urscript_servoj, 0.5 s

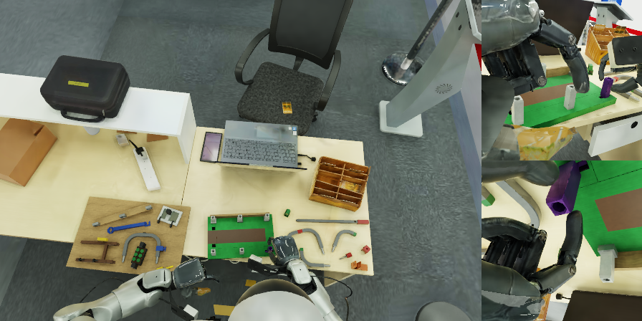R joints -12 -6 35 -88 68 7 19, 347 -70 55, 24 31 -92, 93 20 31, 27, tips 27 109 126, 18 142 135, 2 107 74, -19 110 78, -39 109 74. L joints -24 47 -67 -99 -33 22 -28, 194 133 133, -12 -64 -76, -66 62 -43, 36, tips 55 -109 117, 59 -152 129, 28 -105 68, 7 -114 72, -12 -119 68. Camera 74 43 1320, 46 1 -89, 5 -100 1
servoj([-0.2106, -0.1055, 0.6137, -1.5295, 1.1845, 0.1263, 0.3314]) # right
rq_move(180) # right
set_thumb([0.027, 0.109, 0.126]) # right
set_index([0.018, 0.142, 0.135]) # right
set_middle([0.002, 0.107, 0.074]) # right
set_ring([-0.019, 0.110, 0.078]) # right
set_little([-0.039, 0.109, 0.074]) # right
servoj([-0.4130, 0.8214, -1.1625, -1.7305, -0.5715, 0.3777, -0.4878]) # left
rq_move(160) # left
set_thumb([0.055, -0.109, 0.117]) # left
set_index([0.059, -0.152, 0.129]) # left
set_middle([0.028, -0.105, 0.068]) # left
set_ring([0.007, -0.114, 0.072]) # left
set_little([-0.012, -0.119, 0.068]) # left

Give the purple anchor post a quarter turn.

servoj([-0.1637, -0.1377, 0.5683, -1.7805, 1.1270, 0.3474, 0.4442]) # right
rq_move(167) # right
set_thumb([0.027, 0.110, 0.125]) # right
rq_move(148) # left
set_thumb([0.055, -0.110, 0.116]) # left
set_index([0.059, -0.151, 0.129]) # left
